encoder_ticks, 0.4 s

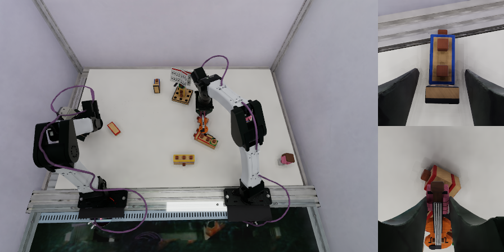R joints 24 121 99 -55 5 24, 393 -130 74, 26 1 -97, 0 -100 -1, 26. L joints 8 99 44 -1 -54 -52, 323 478 39, 19 85 -49, 98 -21 2, 58. Camera -154 -36 928, 48 -3 -88, -2 -100 2
2325,3421,3176,1423,2110,2319,26,2144,3174,2543,2034,1432,1458,58

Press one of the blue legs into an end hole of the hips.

2325,3423,3173,1420,2109,2317,0,2148,3212,2538,2068,1442,1461,57
